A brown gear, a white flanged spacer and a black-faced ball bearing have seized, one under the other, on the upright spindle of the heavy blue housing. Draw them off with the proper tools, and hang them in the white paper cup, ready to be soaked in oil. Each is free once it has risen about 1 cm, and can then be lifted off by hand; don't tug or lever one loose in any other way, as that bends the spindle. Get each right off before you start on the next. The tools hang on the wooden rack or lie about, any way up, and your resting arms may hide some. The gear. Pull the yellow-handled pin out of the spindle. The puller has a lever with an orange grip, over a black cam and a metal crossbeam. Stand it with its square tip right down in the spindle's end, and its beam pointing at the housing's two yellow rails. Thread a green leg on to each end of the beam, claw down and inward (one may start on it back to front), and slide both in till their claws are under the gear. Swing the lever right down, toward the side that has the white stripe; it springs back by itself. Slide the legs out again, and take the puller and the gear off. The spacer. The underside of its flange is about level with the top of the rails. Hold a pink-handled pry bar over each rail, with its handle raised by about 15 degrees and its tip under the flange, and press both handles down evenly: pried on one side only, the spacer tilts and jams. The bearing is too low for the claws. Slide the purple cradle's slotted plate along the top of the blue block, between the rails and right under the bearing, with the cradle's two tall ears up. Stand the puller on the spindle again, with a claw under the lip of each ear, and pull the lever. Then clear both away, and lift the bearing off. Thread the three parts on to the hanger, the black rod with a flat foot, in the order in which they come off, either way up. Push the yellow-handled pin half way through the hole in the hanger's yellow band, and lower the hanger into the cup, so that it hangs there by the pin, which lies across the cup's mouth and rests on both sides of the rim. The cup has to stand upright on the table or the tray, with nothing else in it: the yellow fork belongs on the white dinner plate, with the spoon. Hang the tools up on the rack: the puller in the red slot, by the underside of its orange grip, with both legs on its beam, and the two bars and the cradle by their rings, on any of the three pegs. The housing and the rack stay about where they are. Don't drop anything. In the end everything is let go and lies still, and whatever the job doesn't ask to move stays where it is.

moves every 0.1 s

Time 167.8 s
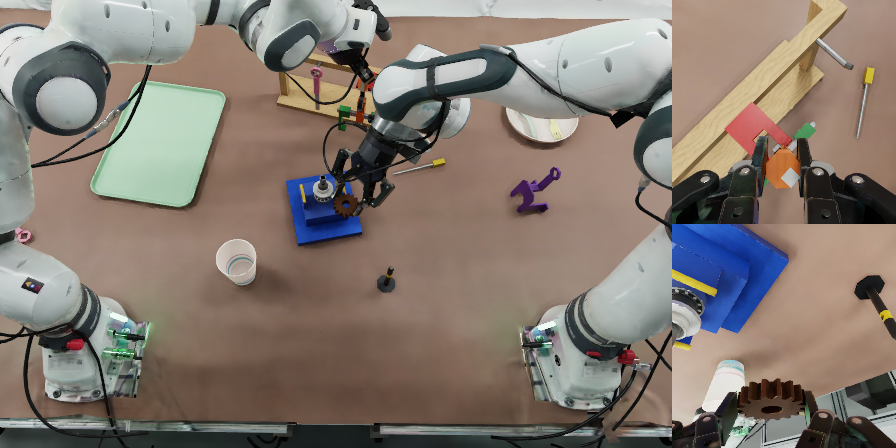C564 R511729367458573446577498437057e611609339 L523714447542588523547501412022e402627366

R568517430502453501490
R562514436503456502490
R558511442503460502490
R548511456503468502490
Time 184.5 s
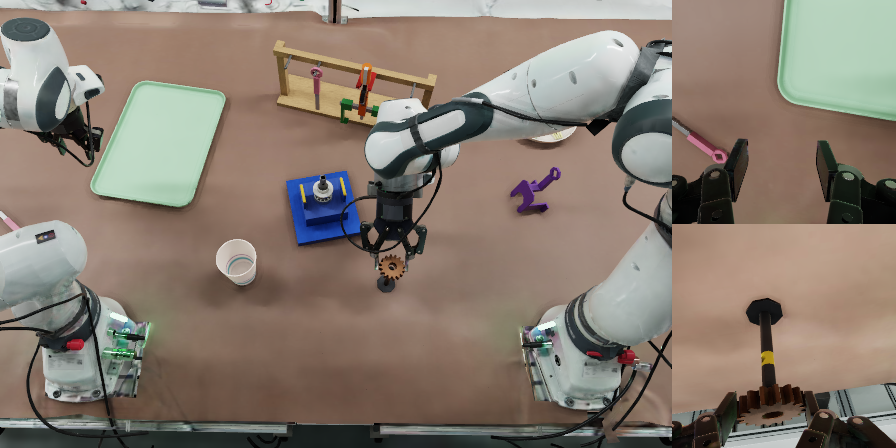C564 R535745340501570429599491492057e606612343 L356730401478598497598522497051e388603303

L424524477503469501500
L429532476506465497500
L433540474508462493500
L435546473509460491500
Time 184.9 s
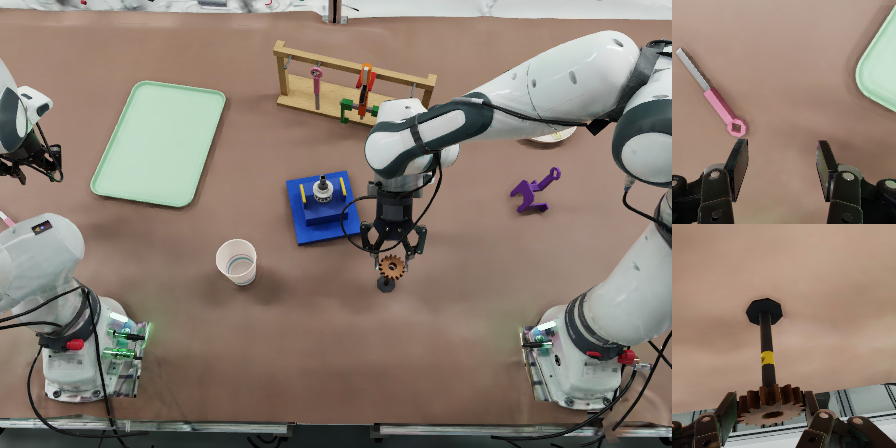C564 R535745340501570429599491492057e606612343 L334739389483598492593518533051e385602308

L438547474509459490500
L440547476509459490500
L446543482508463490500
L451540487508467491500
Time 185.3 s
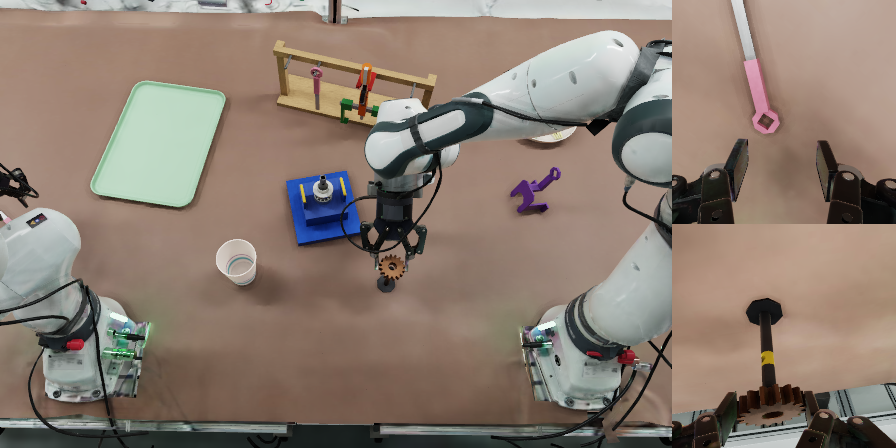C564 R535745340501570429599491492057e606612343 L319750377495600495576507564051e375600317

L464536498506478494500
L472533507504487497500
L480523514502494500500
L485515517502497501500
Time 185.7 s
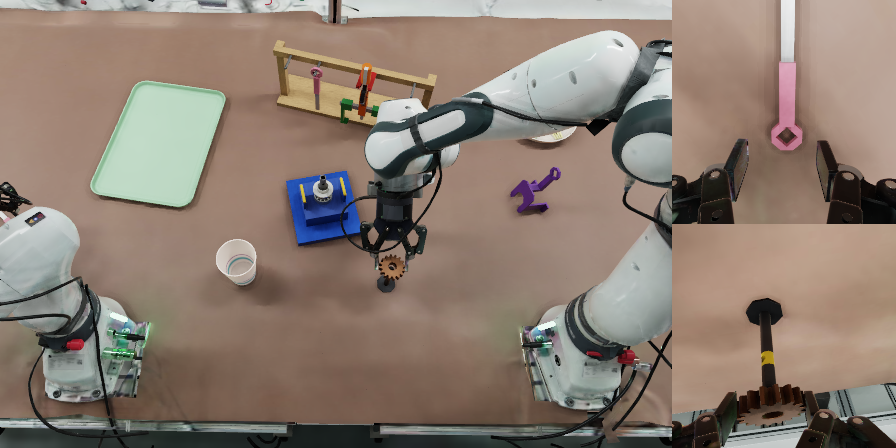C564 R535745340501570429599491492057e606612343 L313760372502600497563501578051e362601325

L486507517
L486503516502499502500
L486501515502499502500
L487501515502499502500
L487501515502499502500
L487502514502499502500
L487502514502499502500
L487502514502499502500
L487502514502499502500
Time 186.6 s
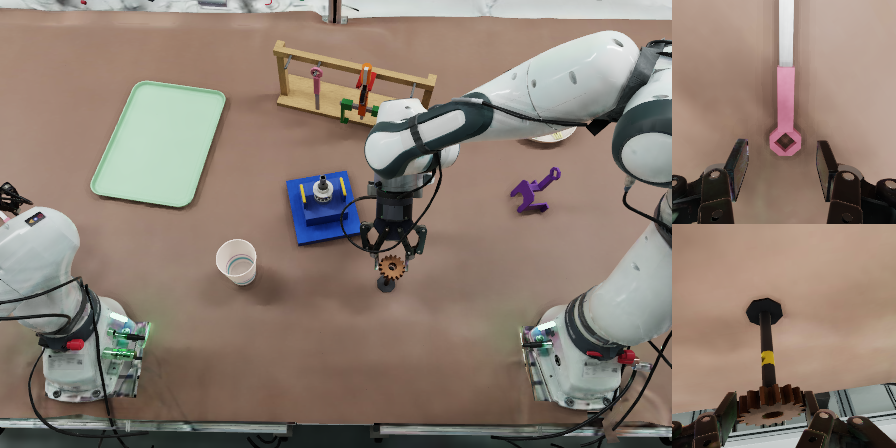C564 R535745340501570429599491492057e606612343 L313760373502600498563501578051e360602327

L487502514502499502500
L489502513
L493503509
L498503506
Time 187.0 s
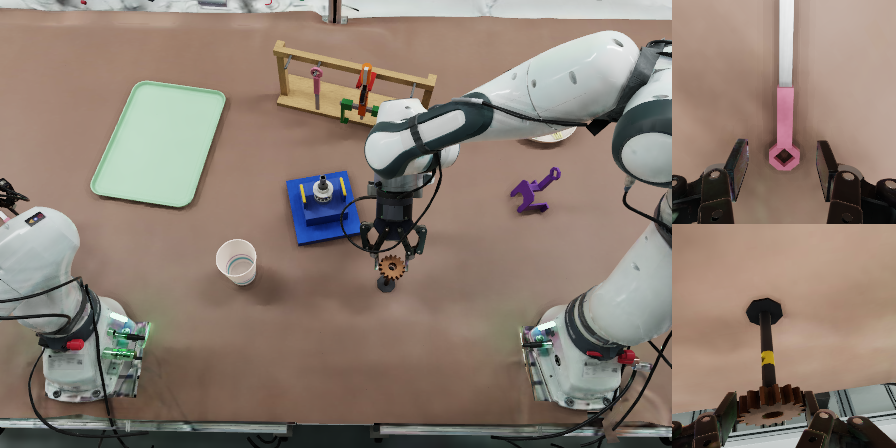C564 R535745340501570429599491492057e606612343 L310760375501600499562500579051e359602328

L500502504
L501501503
L501500503
L501500503
L501500503
L501500503
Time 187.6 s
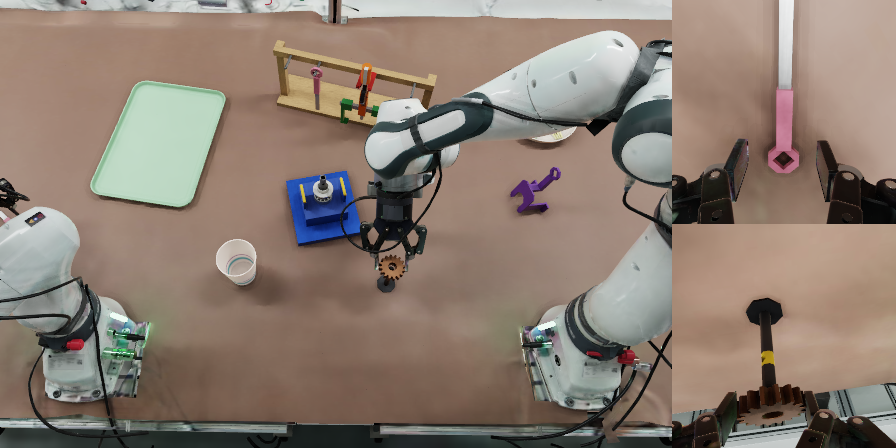C564 R535745340501570429599491492057e606612343 L310761376501600499562500579051e358603328

L501500502
hold
hold
hold
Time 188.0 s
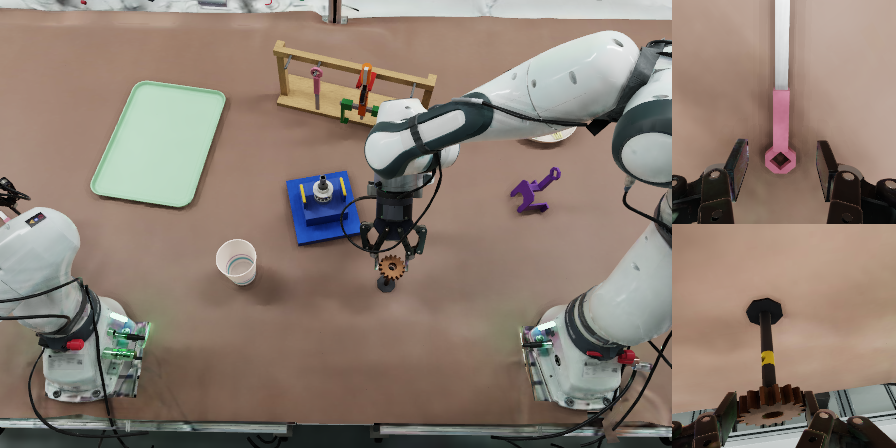C564 R535745340501570429599491492057e606612343 L310761376501600499562500579051e358603328

hold
R499502500
R499504500
R499507500
R499509500
R500510500499499500490
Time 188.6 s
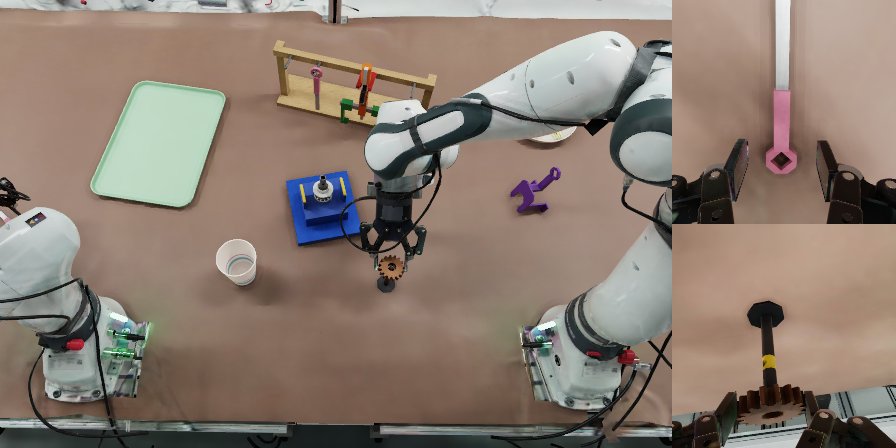C564 R534747341500570429599491492057e605613344 L310761376501600499562500579051e358603328

R500511500
R500511500
R499510501
R499507501
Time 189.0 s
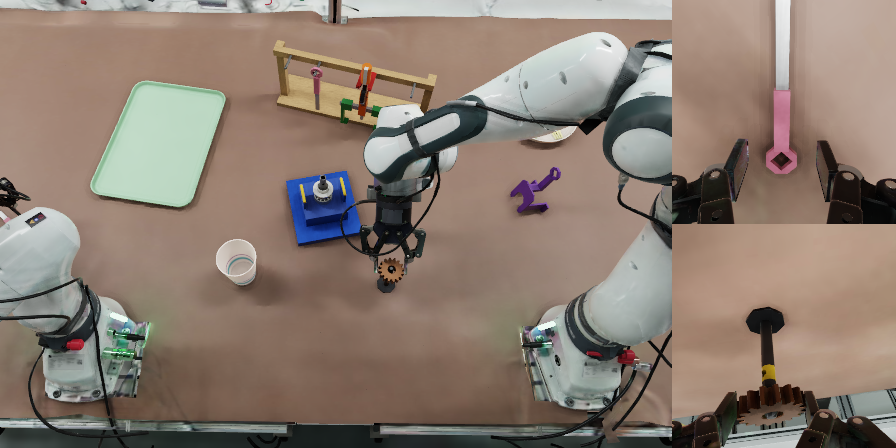C564 R535749340500570428599492492057e604614345 L310761376501600499562500579051e358603328

R499504502
R499502502
R499501502
R499501502
R499501502
R499501502
R499501502
R499501503
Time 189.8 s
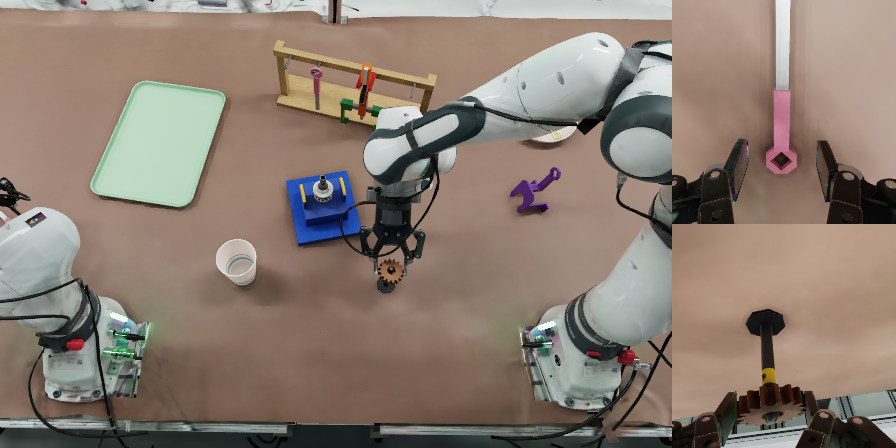C564 R534750340500570428599492493057e604614346 L310761376501600499562500579051e358603328

R499501503
R500501503
R501500502
R502500502
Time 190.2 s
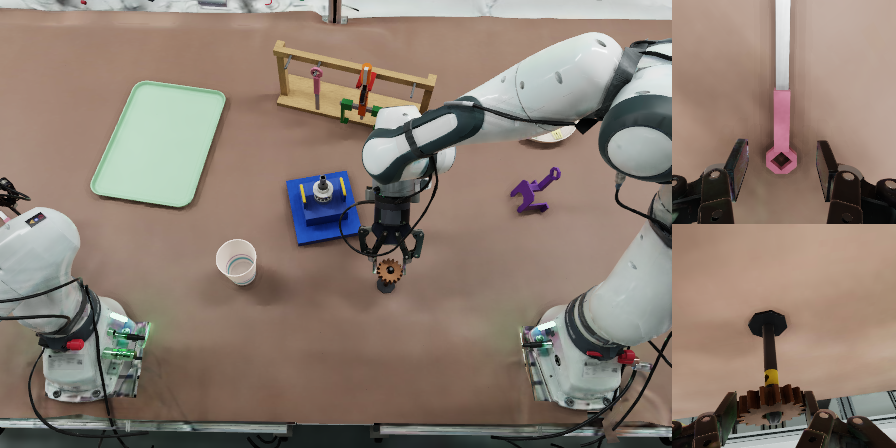C564 R534750340500570428599492493057e604615346 L310761376501600499562500579051e358603328

R502500502
R502500501
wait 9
R500506500
R500514500
